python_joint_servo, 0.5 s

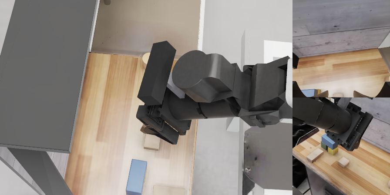R joints -4 76 33 5 2 4, 339 -29 106, 78 -10 -61, -15 -99 -3, 49. Camera 318 249 831, 4 -40 -92, -99 -11 0
arm.servo_j([-0.075, 1.323, 0.572, 0.087, 0.040, 0.069])
arm.gripper.move(0.049)

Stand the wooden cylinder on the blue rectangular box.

arm.servo_j([-0.350, 1.394, 0.660, 0.063, -0.196, -0.137])
arm.gripper.move(0.050)
